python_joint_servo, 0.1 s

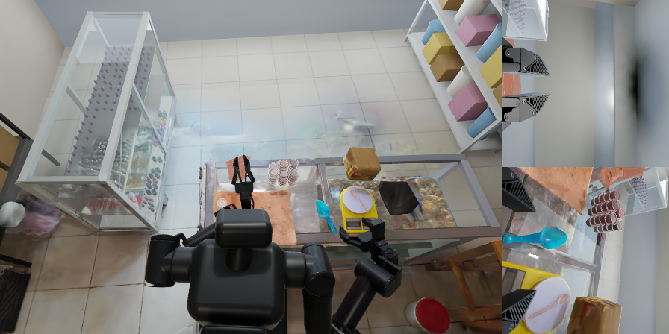R joints 35 -7 -59 -138 -4 40 74, 260 -445 152, 75 30 -59, 37 -93 -1, 103. L joints -15 15 -55 -95 0 -10 66, 507 34 226, 94 16 30, 17 -99 0, 25. Camera -146 -36 1357, 47 2 -88, 5 -100 1
right.servo_j([0.605, -0.120, -1.029, -2.408, -0.064, 0.695, 1.299])
right.gripper.move(0.103)
left.servo_j([-0.270, 0.255, -0.964, -1.650, -0.007, -0.168, 1.149])
left.gripper.move(0.025)

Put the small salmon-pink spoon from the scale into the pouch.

left.servo_j([-0.223, 0.357, -1.011, -1.844, 0.017, -0.072, 1.173])
left.gripper.move(0.027)
